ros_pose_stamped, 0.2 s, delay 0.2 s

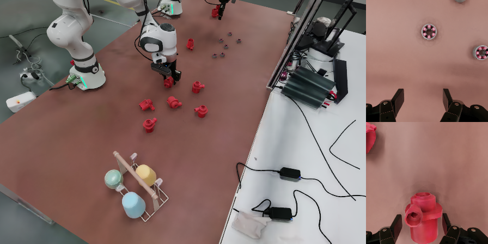R 412 -309 34, 1 4 -100, -100 3 -1, 67. L 444 470 123, 1 -1 -100, 14 -99 2, 60. Camera 853 -1126 859, -22 56 -80, 89 44 6
right_pose: {position: {x: 0.4123, y: -0.3088, z: 0.0339}, orientation: {x: -0.695, y: 0.719, z: 0.010, w: 0.015}}
right_gripper: {position: 0.0669}
left_pose: {position: {x: 0.4437, y: 0.4697, z: 0.1226}, orientation: {x: 0.997, y: 0.070, z: 0.005, w: 0.007}}
left_gripper: {position: 0.0598}

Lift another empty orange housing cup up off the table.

right_gripper: {position: 0.0677}
left_pose: {position: {x: 0.4790, y: 0.4161, z: 0.1179}, orientation: {x: 0.998, y: 0.059, z: 0.001, w: 0.004}}
left_gripper: {position: 0.0599}
